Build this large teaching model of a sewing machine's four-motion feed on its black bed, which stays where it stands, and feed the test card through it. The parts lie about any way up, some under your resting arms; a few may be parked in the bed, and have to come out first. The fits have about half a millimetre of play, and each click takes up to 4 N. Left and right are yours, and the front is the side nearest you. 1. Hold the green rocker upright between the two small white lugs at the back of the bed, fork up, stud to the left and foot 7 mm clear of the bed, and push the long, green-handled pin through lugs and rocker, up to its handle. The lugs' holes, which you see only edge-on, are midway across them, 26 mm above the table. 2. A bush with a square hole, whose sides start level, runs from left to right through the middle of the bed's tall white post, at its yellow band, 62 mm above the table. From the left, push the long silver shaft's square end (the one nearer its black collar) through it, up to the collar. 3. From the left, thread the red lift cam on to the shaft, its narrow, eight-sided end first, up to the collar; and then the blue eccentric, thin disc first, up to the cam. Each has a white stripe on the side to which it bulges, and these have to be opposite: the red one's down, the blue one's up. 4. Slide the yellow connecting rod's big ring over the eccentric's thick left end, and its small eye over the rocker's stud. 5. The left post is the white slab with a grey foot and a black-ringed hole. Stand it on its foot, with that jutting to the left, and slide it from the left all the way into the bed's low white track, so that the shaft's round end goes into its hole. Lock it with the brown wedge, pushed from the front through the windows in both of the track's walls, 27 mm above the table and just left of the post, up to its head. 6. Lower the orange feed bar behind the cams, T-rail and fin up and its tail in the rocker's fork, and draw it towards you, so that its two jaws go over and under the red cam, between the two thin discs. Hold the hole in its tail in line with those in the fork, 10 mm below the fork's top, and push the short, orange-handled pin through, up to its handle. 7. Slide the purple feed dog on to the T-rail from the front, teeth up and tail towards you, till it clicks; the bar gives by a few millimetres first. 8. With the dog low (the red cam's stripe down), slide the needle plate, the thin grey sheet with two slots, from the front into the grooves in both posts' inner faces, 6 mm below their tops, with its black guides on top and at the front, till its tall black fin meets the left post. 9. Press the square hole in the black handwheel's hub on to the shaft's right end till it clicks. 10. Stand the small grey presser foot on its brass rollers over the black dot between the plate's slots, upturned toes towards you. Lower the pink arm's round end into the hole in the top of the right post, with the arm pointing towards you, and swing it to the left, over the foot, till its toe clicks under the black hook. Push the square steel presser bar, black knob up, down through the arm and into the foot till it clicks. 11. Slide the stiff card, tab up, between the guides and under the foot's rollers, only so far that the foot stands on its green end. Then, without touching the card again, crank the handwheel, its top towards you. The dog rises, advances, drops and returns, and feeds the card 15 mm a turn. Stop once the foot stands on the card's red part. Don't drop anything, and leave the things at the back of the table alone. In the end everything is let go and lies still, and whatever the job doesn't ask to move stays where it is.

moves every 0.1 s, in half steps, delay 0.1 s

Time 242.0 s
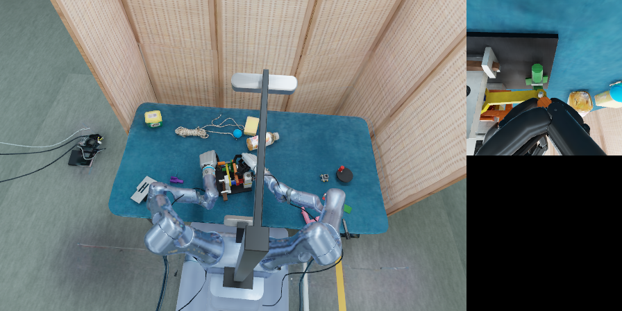C562 R506798392410540483481500598049e593736322 L485804400569571518477498597015e431737336

L510500501e511494511
L512498501e513492513
L514498501
L516498501
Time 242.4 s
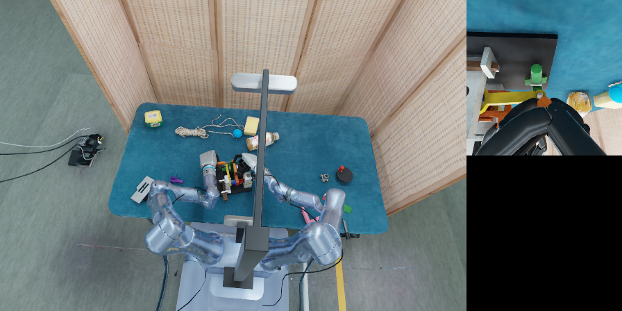C562 R506798392410541483481500598049e593736322 L485804400568571518477498597015e432736338

L500500500500500500490
hold
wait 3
L500498496
L499498492502502498490
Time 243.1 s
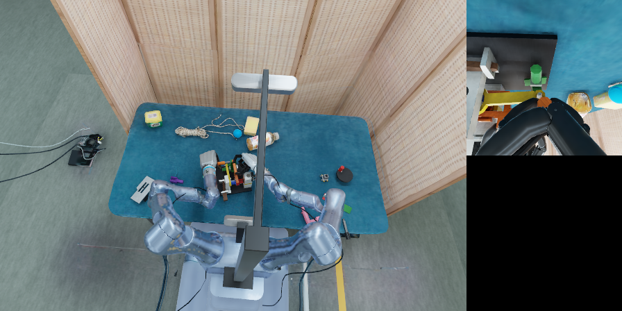C562 R506798392410540483481500598049e593736322 L485804400568571518476498597015e432736338

L498498494
hold
hold
hold
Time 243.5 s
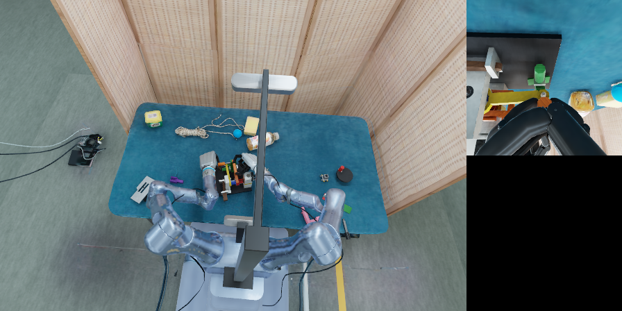C562 R506798392410540483481500598049e593736322 L485804399569570518477498597015e431736337

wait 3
L498500502
L500500504
L502500504
L504500502
L506500500
L508502499
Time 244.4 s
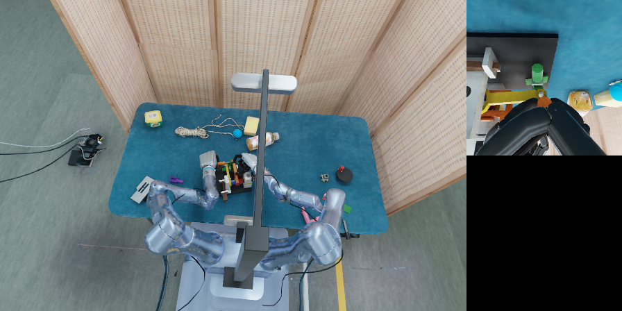C562 R506798392410540483481500598049e593736322 L485804400568571518477497597015e431736337

L510502499
L512502497
L514502497
L516502497e511492511
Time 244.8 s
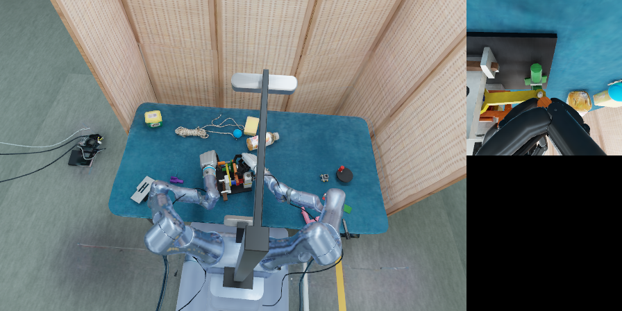C562 R506798392410541483481500598049e593736322 L485804400568571519476496597015e432736338

L516502497e511490513
L500500500500500500490
hold
hold
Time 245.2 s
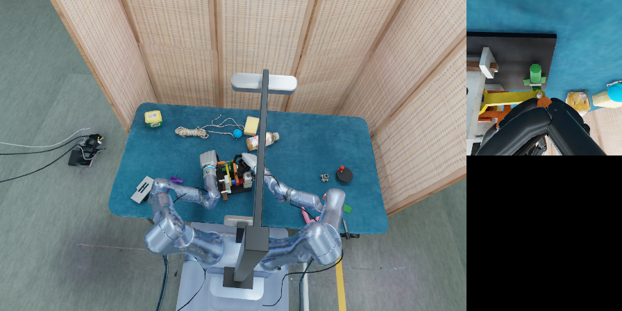C562 R506798392410541483481500598049e593736322 L485804400568571520476496597015e433735339

hold
L500498496
L497496492498504498490
L500496494
hold
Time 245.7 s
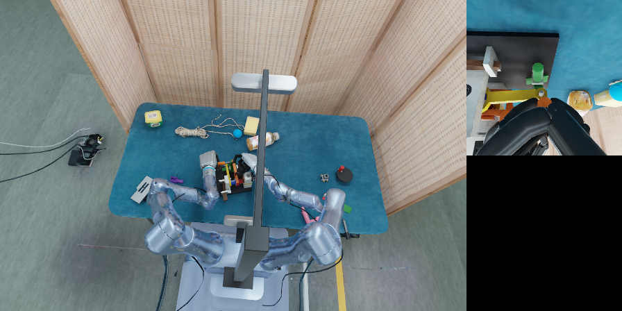C562 R506798392410540483481500598049e593736322 L485804400569571518477497597015e432734339

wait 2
L500502500
hold
L502502502
L504502502
L506502500
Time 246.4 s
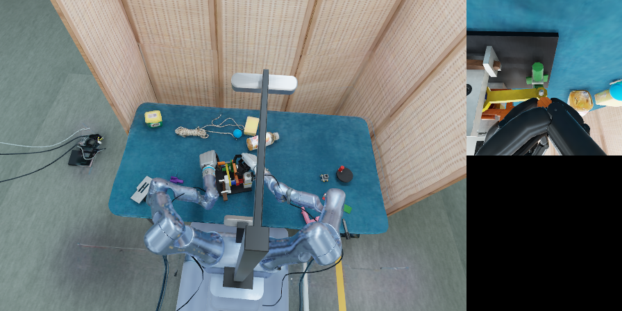C562 R506798392410540483481500598049e593736322 L485803400568571518478497597015e432734339

L508502499
L510502499
L512500499
L514500499
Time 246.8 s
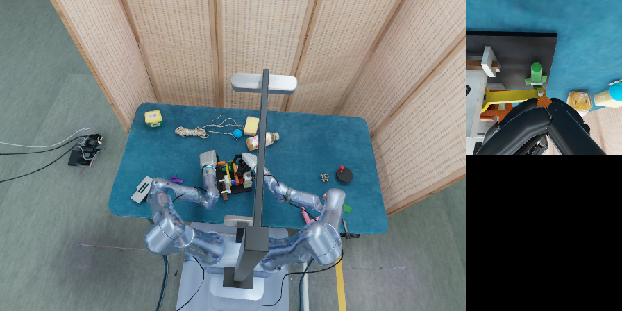C562 R506798392410541483481500598049e593736322 L485804400568571518477497597015e432734339

L514500499
L516500499
L518500499
L520500498
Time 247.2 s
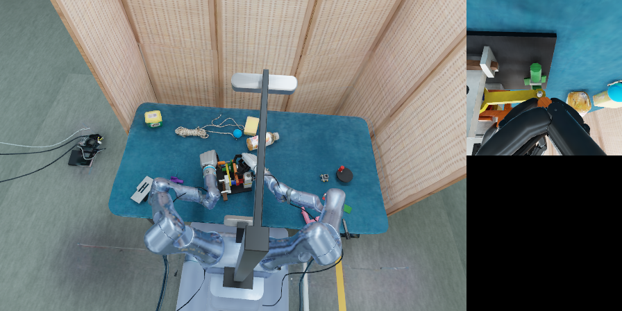C562 R506798392410541483481500598049e593736322 L485804400567572519476497597015e433734339

L500500500500500500490
hold
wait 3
R500498500
R500498498498500500490
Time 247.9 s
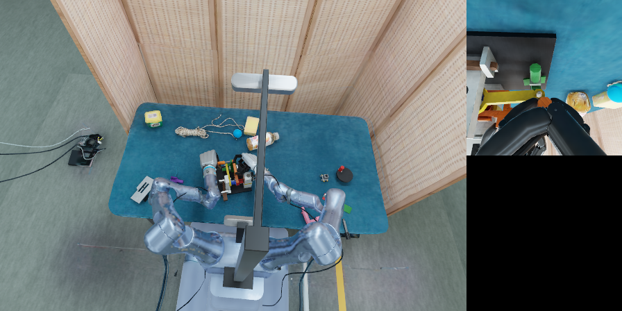C562 R506798392410540483481500598049e593736322 L485804401567572519476497597015e433735339

hold
hold
hold
hold
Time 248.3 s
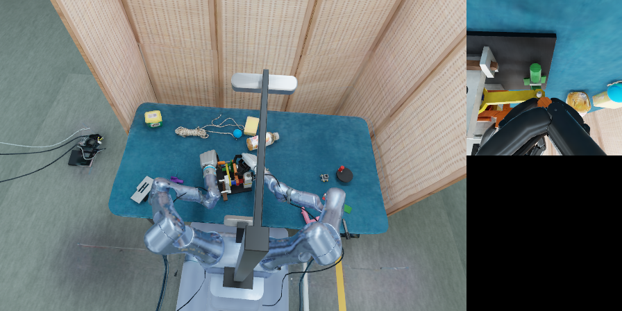C562 R506798392410540482481500598049e593735323 L485804401567572519476497597015e433735339

R500500500
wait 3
L500502498500500498490
L500504494500502494490
L500504494
L500502496
hold
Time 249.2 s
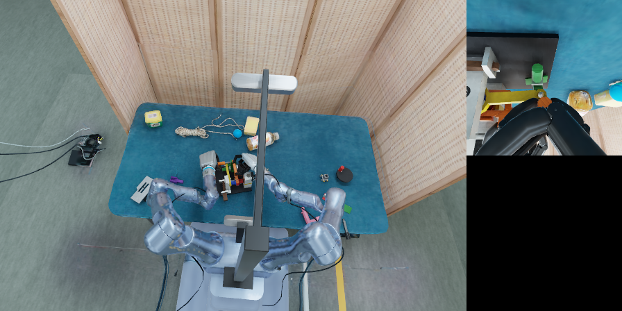C562 R506798391410540482481500598049e593735323 L485804400569570518477497597015e432735339

hold
L502502500
hold
L504500500
L506500500
L508502501
L510502501
L512500499
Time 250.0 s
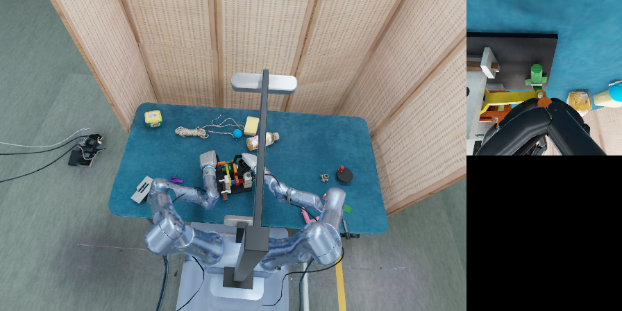C562 R506798392410540482481500598049e593735323 L485804400568571519477497597015e432735339

L514500499
L514500499
L516500499
L500500500500500500490
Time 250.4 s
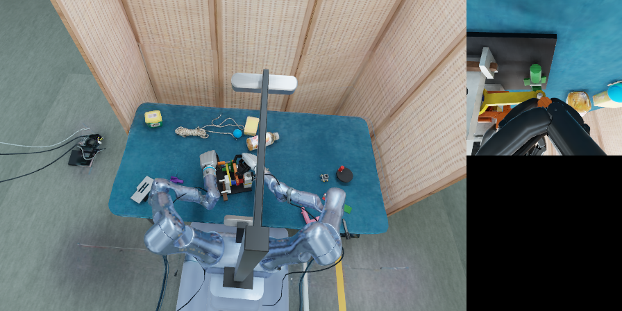C562 R506798392410540482481500598049e593735323 L485804400568571519476497597015e433735339

hold
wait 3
L500498496
L499498490500502498490
L498498494
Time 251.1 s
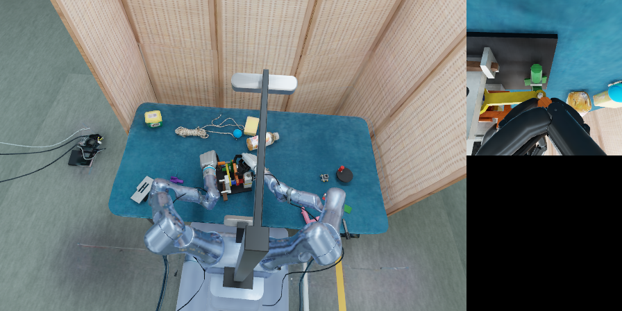C562 R506798392410540482481500598049e593735323 L485804400568571519476497597015e433735339

hold
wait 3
L500500500
L502500502
L504500502
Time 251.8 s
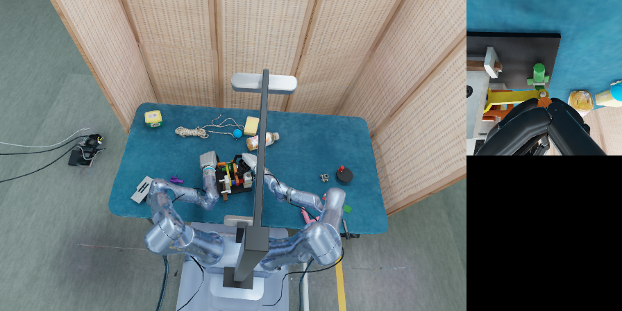C562 R506798392410540482481500598049e593735323 L485804399569570518477497597015e432735339

L506500502
L508500501
L508500501
L510500499
